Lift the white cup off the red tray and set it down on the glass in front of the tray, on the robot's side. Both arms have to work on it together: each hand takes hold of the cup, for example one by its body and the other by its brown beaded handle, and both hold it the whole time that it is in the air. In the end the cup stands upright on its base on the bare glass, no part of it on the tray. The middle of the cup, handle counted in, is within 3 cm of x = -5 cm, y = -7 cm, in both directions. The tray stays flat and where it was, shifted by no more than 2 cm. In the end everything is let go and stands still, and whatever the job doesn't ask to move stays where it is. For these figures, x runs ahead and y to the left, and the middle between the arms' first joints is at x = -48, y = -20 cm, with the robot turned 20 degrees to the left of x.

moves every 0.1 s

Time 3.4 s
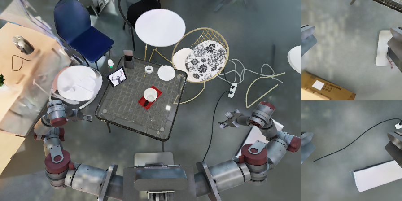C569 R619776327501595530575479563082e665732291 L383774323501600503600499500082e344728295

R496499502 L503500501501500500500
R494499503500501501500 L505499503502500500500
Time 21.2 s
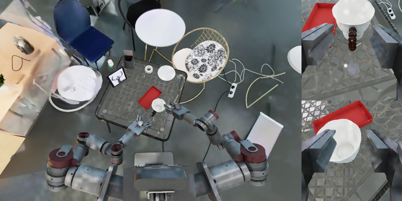C569 R524782356457568560588517545037e604766285 L491783334548557567581500441045e392757292

hold
hold
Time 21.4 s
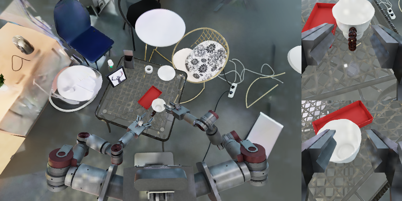C569 R524782356457568560588517545037e604766285 L491783334548557567581500441045e392757292

hold
hold
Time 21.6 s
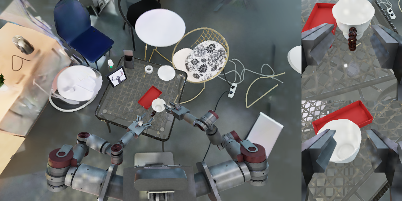C569 R524782356456568560588517545037e604766285 L491783334548557567581500441045e392757292

hold
hold
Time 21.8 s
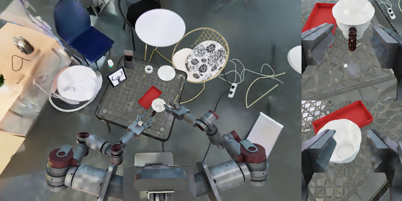C569 R524782356456568560588517545037e604766285 L491783334548557567581500441045e392757292

hold
hold
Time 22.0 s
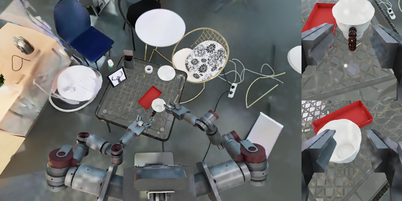C569 R524782356456568560588517545037e604766285 L491783334548557567581500441045e392757292

done
